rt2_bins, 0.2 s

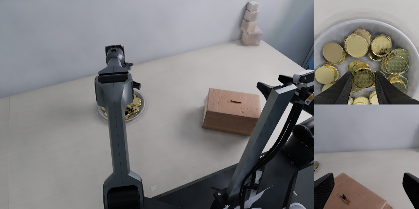R 181 -275 220, 98 15 -17, 13 -99 -9, 100. L 476 187 49, 5 -3 -100, -56 -83 0, 32. Camera -261 315 759, 64 -25 -72, -36 -93 0

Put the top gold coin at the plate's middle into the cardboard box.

0 128 128 128 128 129 128 33 127 123 133 125 126 126 201
